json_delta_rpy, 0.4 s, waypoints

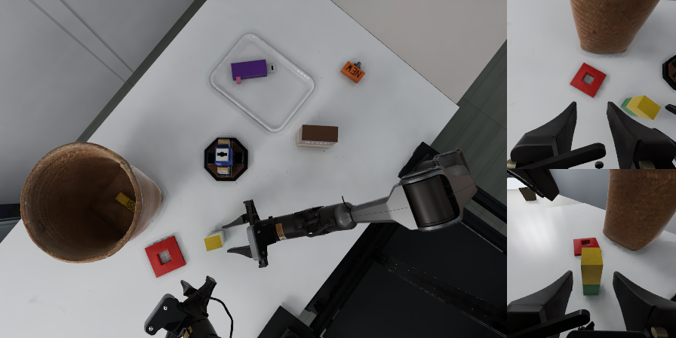R 307 168 95, 56 74 -38, 80 -60 0, 56. L 323 325 173, 57 4 -82, 5 -100 -1, 42. Camera 335 44 938, 5 -6 -100, -77 -64 0

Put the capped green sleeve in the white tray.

{"right": {"position": {"x": 21.2, "y": 37.2, "z": -17.3}, "rotation": {"roll": -0.3, "pitch": 0.4, "yaw": 1.6}}, "left": {"position": {"x": 0.1, "y": -0.8, "z": -0.1}, "rotation": {"roll": 0.0, "pitch": 0.1, "yaw": -0.2}}}
